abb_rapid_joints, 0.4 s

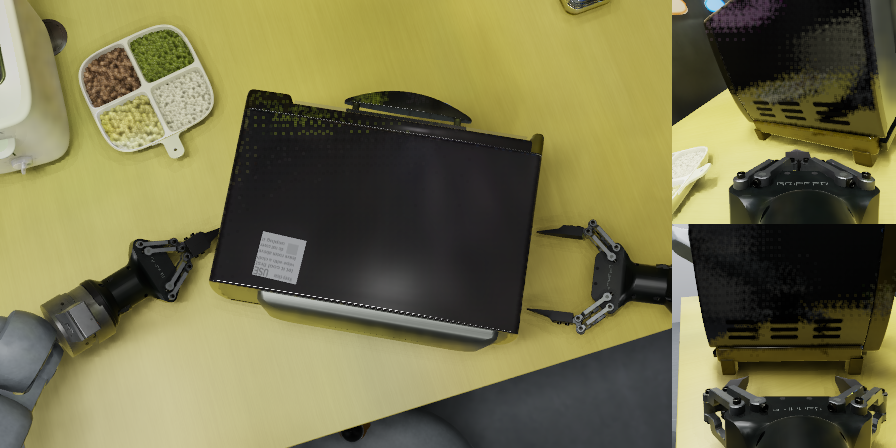R joints -62 38 -1 70 36 28 -72, 347 -214 17, 11 95 -30, 99 -12 0, 102. L joints 98 -47 -27 -93 -11 -26 31, 377 205 19, 62 -73 -29, -78 -54 -31, 0. Camera 148 35 1146, 21 1 -98, 6 -100 0
T_ROB_R: MoveAbsJ [-61.6,38.2,-0.9,69.8,36.2,28.3,-72.5], vmax, fine, tool0;
T_ROB_R: g_MoveTo 101.8;
T_ROB_L: MoveAbsJ [98.3,-46.7,-27.2,-93.2,-11.2,-26.4,30.7], vmax, fine, tool0;
T_ROB_L: g_MoveTo 0.0;

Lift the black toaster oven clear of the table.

T_ROB_R: MoveAbsJ [-60.3,39.4,-4.3,70.4,35.1,28.2,-69.4], vmax, fine, tool0;
T_ROB_L: MoveAbsJ [94.8,-48.9,-24.5,-91.7,-9.2,-25.2,30.3], vmax, fine, tool0;
